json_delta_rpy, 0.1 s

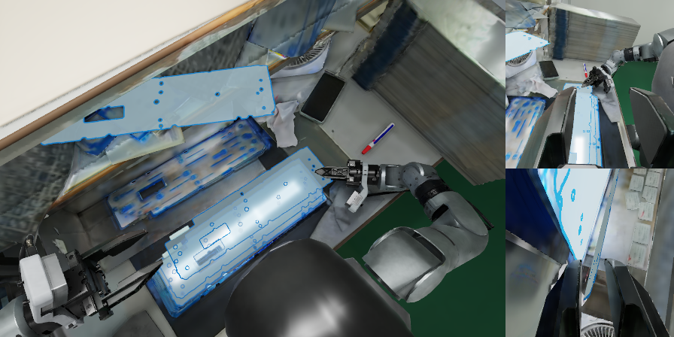R 189 -245 63, 71 66 -26, 9 28 96, 15. L 215 113 348, -9 -99 -12, -99 7 13, 40. Camera 118 19 718, 26 -20 -94, -62 -79 0

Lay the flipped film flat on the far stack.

{"right": {"position": {"x": 0.0, "y": 0.0, "z": 4.4}, "rotation": {"roll": 2.4, "pitch": -0.9, "yaw": 0.0}, "grip": 0.17}, "left": {"grip": 0.48}}
